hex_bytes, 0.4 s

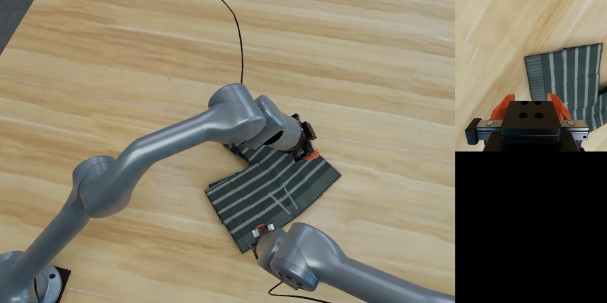R 78 832 142, -5 97 26, -39 -26 89, 49. L 177 766 343, 52 83 21, -34 -3 94, 49. Camera 918, 0 92 39, 100 0 0

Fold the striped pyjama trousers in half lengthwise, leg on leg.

81E8058787FB79775C76B7ED7A390D7DB80F79F75D
